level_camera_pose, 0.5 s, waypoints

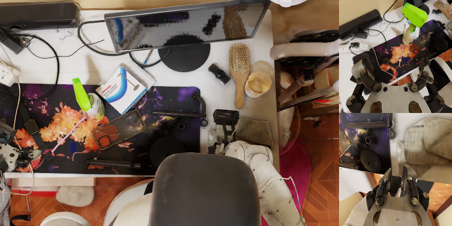R 145 1396 126, -24 95 22, 97 25 -1, 28. L -390 1237 150, 40 58 71, 88 -1 -48, 120. Camera 1473, 0 99 17, 100 0 0
R536849281476595522597525499028 L402809287540558571588499452120

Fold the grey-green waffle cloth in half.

R534862288479597516598521499028
